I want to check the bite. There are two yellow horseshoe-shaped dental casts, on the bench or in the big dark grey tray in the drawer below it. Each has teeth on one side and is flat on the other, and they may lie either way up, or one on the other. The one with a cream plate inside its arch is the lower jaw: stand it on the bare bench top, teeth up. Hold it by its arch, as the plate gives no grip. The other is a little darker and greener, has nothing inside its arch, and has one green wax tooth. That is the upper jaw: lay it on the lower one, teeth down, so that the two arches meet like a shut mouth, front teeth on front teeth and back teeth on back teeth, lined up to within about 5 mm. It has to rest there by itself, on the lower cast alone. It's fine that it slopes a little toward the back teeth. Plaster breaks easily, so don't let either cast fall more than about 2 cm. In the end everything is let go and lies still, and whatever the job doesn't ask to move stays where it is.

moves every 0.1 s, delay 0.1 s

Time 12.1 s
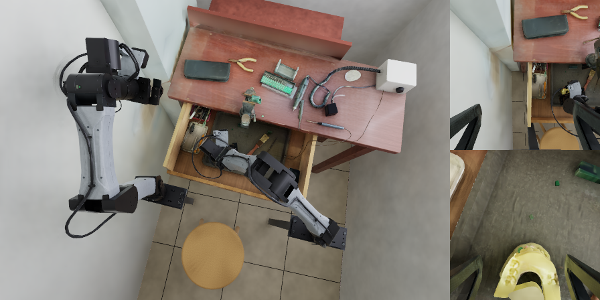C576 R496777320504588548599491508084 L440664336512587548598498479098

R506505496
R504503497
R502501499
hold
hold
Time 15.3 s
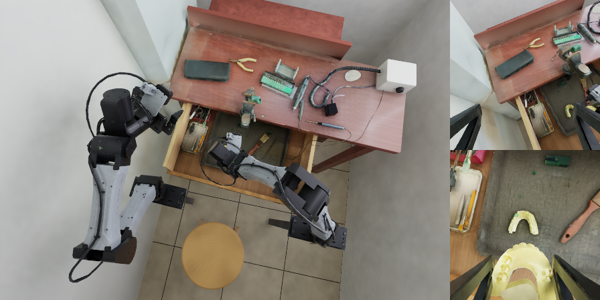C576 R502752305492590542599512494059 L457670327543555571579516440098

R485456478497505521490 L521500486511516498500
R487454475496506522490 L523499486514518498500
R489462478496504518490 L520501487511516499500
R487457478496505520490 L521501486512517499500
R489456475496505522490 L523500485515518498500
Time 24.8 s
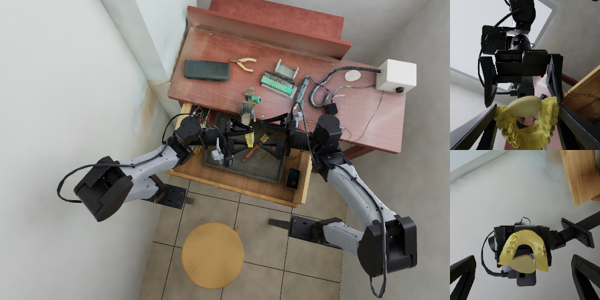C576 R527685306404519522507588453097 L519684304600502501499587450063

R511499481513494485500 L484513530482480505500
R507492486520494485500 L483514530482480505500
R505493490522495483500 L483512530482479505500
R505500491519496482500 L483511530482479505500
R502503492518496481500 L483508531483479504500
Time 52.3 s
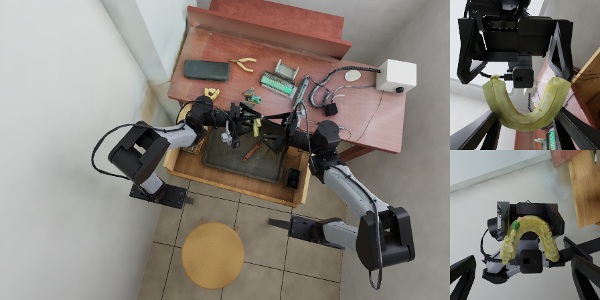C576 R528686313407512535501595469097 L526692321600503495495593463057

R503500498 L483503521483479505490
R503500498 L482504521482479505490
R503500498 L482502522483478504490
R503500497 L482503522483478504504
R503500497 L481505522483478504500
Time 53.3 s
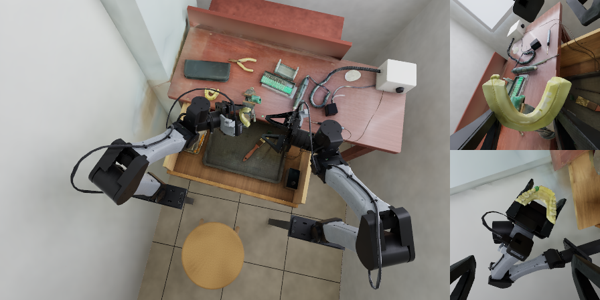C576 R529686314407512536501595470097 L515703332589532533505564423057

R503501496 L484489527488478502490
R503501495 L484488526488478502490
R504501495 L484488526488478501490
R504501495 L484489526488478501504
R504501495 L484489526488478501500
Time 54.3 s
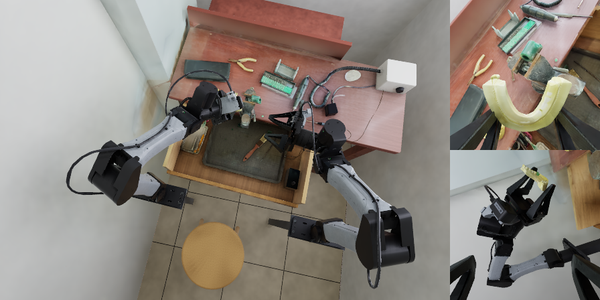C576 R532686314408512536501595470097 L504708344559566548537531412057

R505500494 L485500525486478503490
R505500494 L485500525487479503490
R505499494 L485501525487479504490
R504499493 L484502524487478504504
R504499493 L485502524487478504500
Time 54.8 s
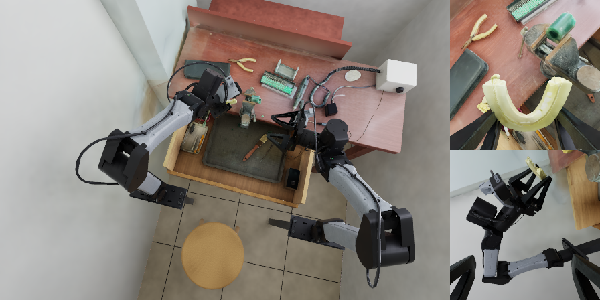C576 R534687314408512536501595470097 L498712349540581542555516418057

R505498493 L485502524487478504490
R505498493 L485502524487479504490
R505498493 L485502524488479504504
R505498493 L485503524488479504500
R505498493 L486504523487479504490
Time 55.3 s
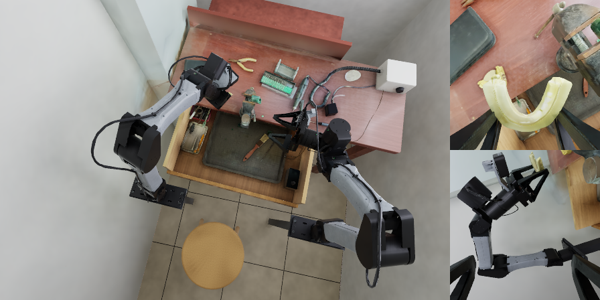C576 R536687314408512536501595470097 L493714355523593529572504431057

R505498493 L485505523487479504490
R505498493 L485506523487479505504
R506498493 L485506522488479505500
R506497493 L486506522488479505490
R505497493 L485507522488479506490
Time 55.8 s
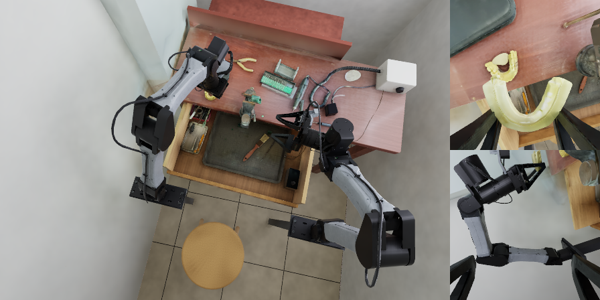C576 R538687314408512536501595469097 L488717361509599511587498450057

R505497493 L485508522487479506504
R504497493 L488513519491484504500
R503497494 L492517515496488503490
R502496493 L494516509497492502490
R502497494 L496512505497494502504
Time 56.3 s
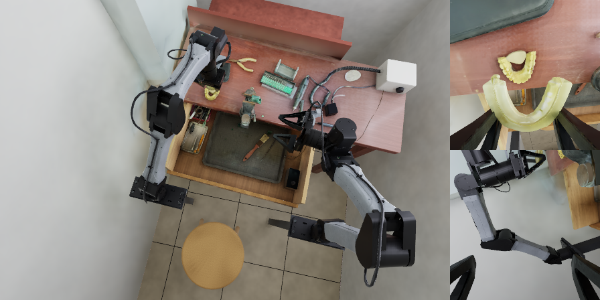C576 R540687314408512536501595469097 L484721366501600496595498468057

R501496494 L495511505498495502500
R501496494 L494511505498495501490
R501496494 L494511505498496501490
R501496494 L494511506497496502504
R501497495 L494510505497496502500
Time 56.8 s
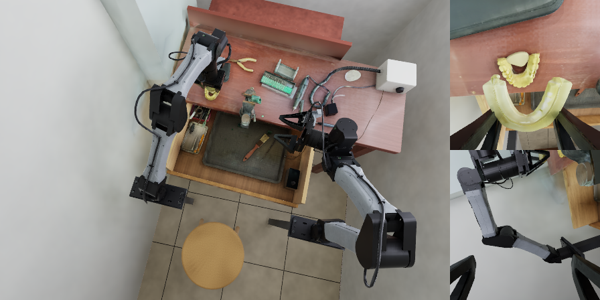C576 R540687314407512536501595469097 L484725367500600493596498471056

R501499497 L495508505499497501490
R501502498 L495505504
R500502499 L495503503500497501504
L495503502
L495503502499498501490
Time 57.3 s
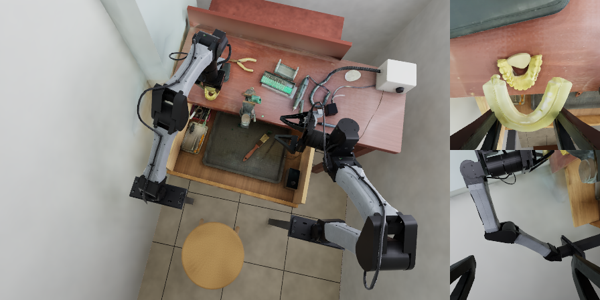C576 R540686313407512535501595470097 L484727367499600491596499472056

L495503502
L497503502500499500504
L499501501
L500500499500500500490
hold
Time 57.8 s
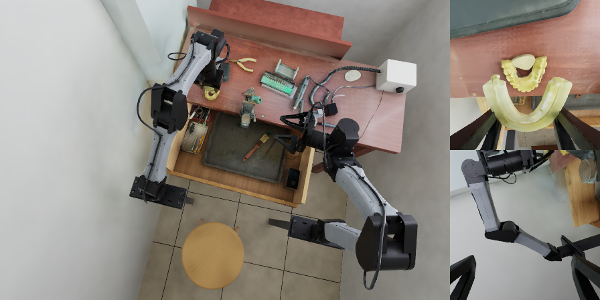C576 R540686313407512535501595470097 L482727368499600491597499474056

L500500499500500500504
hold
L500500499500500500490
hold
L500500500500500500504
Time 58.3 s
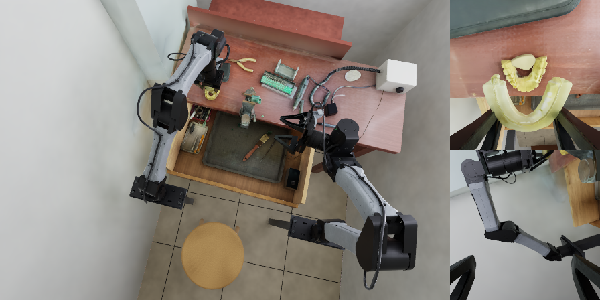C576 R540686313407512535501595470097 L482728368499600491597499474056

hold
L501499500500500500490
L500506499502499499490
L499512498504498499504
L498512494504498499500
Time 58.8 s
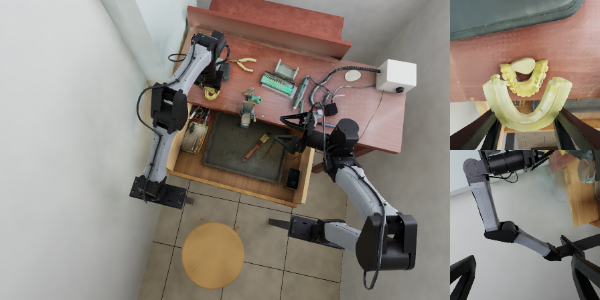C576 R540686313407512535501595469097 L482731368499600492597499475056

L499496496504499499490
L500488499505499499490
L501488502505500498504
L501492501504500499500
L501495501504500499500
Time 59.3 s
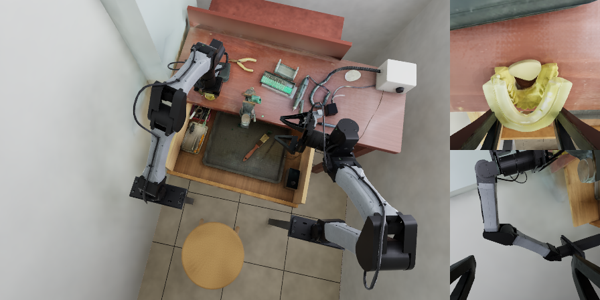C576 R540686313407512535501595469097 L482737366500600493597499477056

L501495501504500499490
L501495501504500499490
L501494501503500500504
L501494500
L500494500
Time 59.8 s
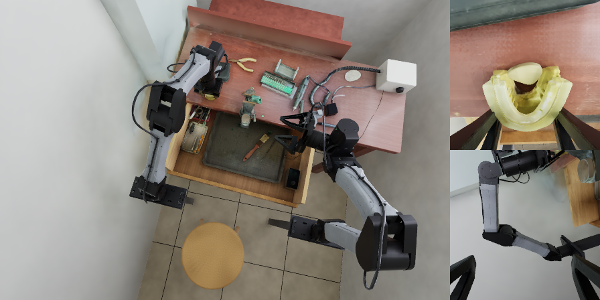C576 R540686313407512535501595469097 L482739367501600495597498477056

L500494500
L501494500
L501494500
L500494500501500500490
L500494500501500500504
L501494501
L501494500
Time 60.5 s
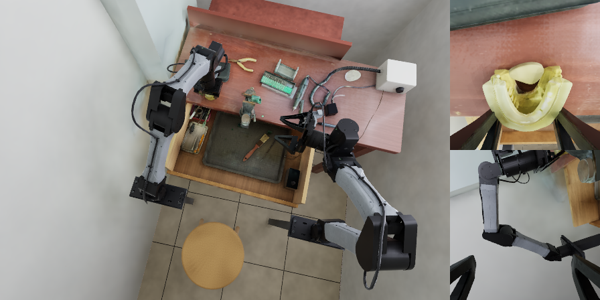C576 R540686313407512535501595469097 L481739366500600495597499477056

L501495501501500499490
L501496500
L501499500500500500504
hold
hold
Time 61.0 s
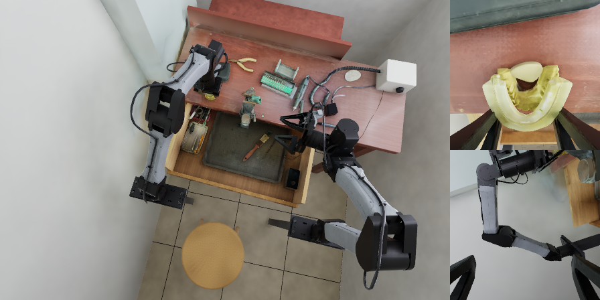C576 R540686313407512535501595469097 L481737367501600497597499477056

hold
L501502500
L501503499
L501504499
L502505498
L502505498
L501505498
L501505498
L501505498
L501505499499501500490
L501503499499501500504
L501503499
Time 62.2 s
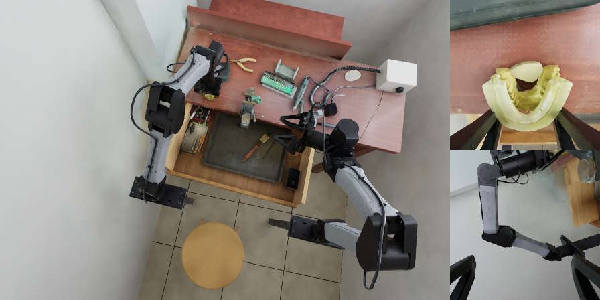C576 R540686313407512535501595469097 L481738367500600496598499478056

L501503499
L501503499
L501503499
L500503500
L500502500
L500502500500501500490
L500502500
L500502500500500500504
L500502499
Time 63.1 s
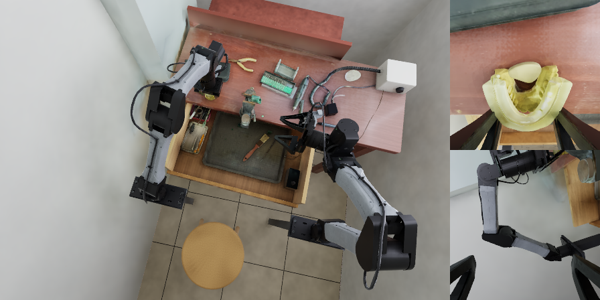C576 R540686313407512535501595469097 L482738367501600497597499477056

L500502499
L499502499
L499502499
hold
hold
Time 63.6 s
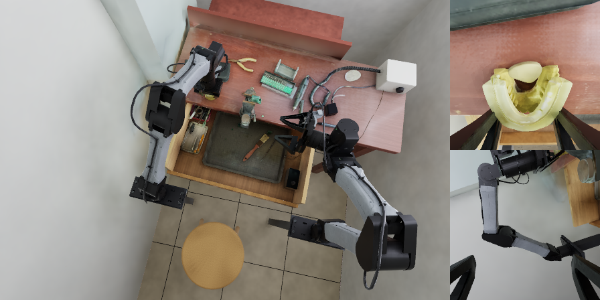C576 R540686313407512535501595469097 L482738366500600497597499477056

hold
L500502500
L501503500499500500500
L501503500
L501502500
L500502500
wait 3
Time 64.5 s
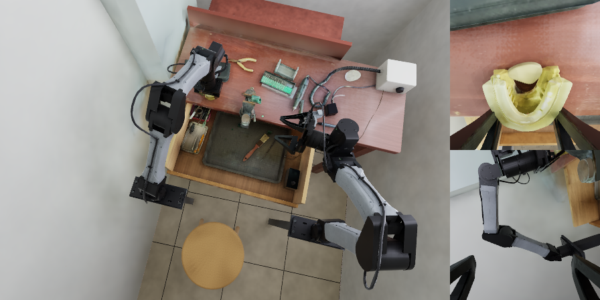C576 R540686313407512535501595469097 L482739366500600496597499477056

hold
hold
hold
hold
hold
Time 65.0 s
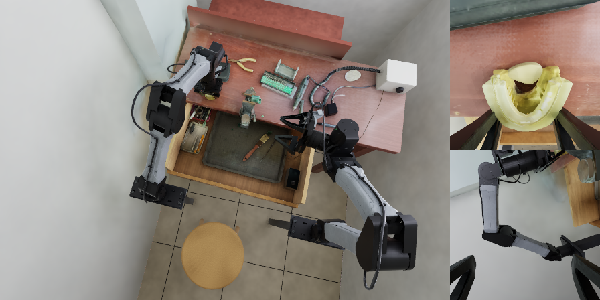C576 R540686313407512535501595469097 L482739366500600496597499477056

L500501500500500500528
L500501500500500500528
L500500500500500499515
L500498501
L500498501
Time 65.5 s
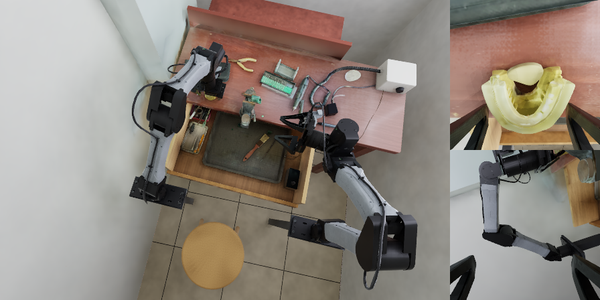C576 R540686313407512535501595469097 L482739366500600495597499477083

L501498500
L501498500
L501498500
L501492500
L501486500
L501475500
L501467502
L502457504
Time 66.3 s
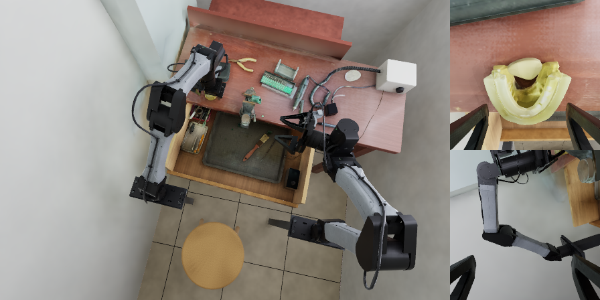C576 R540686313407512535501595469097 L481737365500600494597499477083

L502450505503500499500
L503461506504500499500
L503477506504500499500
L500490501
L499493500
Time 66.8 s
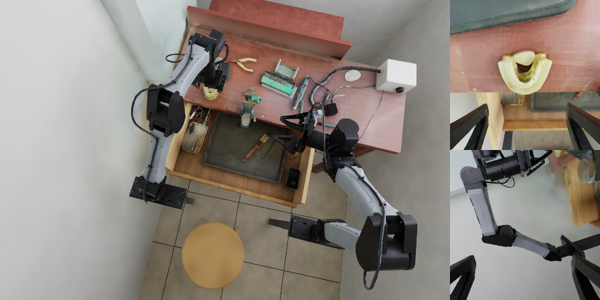C576 R540686313407512535501595469097 L482725367500600495597499477083

L499493501
L499493500
L499493501
L500494501
L500494501
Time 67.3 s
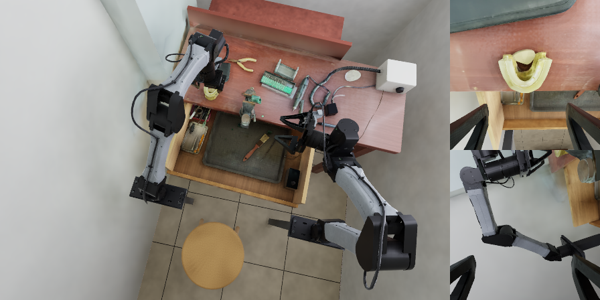C576 R540686313407512535501595469097 L482725366500600494597499477083

L500495501
L500496501
L500496501
L500497500
L500497500
L500497500
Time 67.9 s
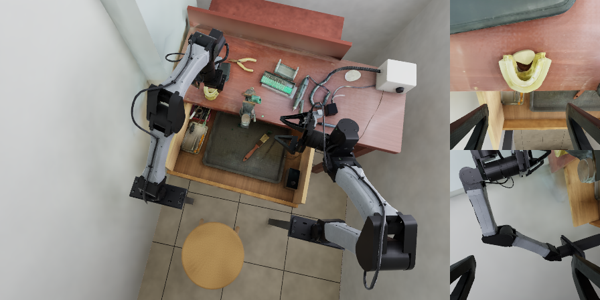C576 R540686313407512535501595469097 L482724367500600495597499477083

hold
hold
hold
hold
hold
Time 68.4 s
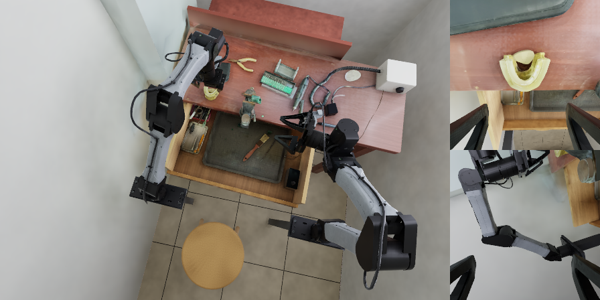C576 R540686313407512535501595469097 L482723367501600496597498477083

hold
hold
hold
hold
hold
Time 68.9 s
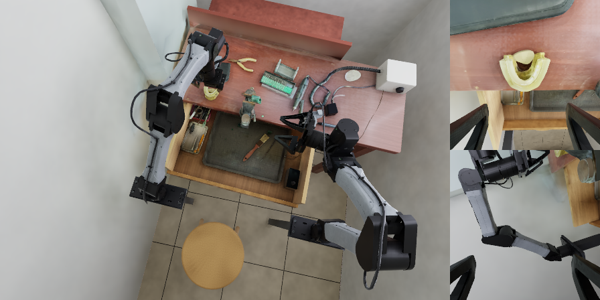C576 R540686313407512535501595469097 L482723367501600496597498477083

hold
hold
hold
hold
hold
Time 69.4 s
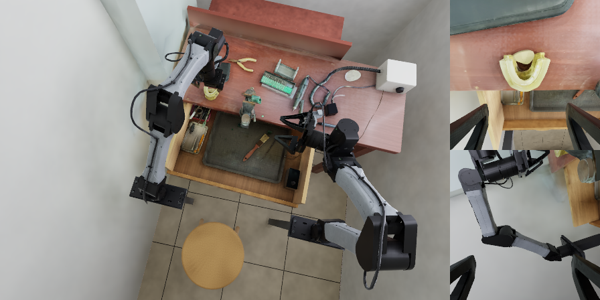C576 R540686313407512535501595469097 L482723367501600496597498477083

done
